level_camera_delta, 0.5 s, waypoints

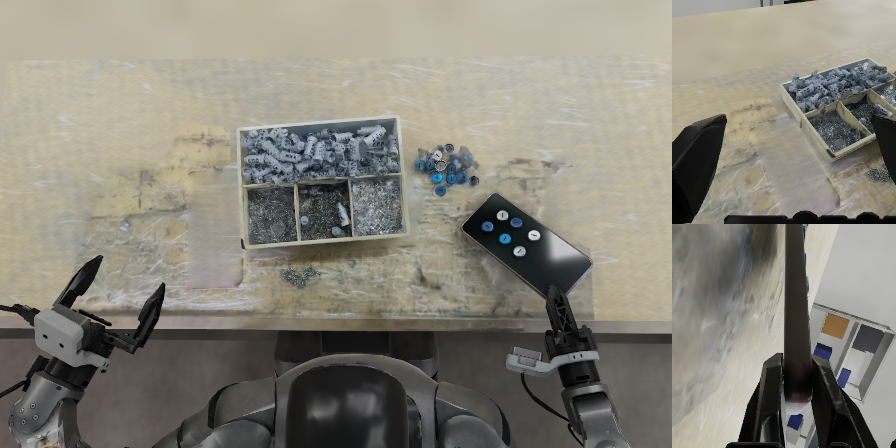R 292 781 -3, -13 31 94, -26 -93 26, 13. L -273 633 15, 37 29 88, 92 -3 -38, 82. Camera 860, -3 99 13, 100 3 0

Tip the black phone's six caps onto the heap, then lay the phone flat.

R499491504496501495487 L500500500
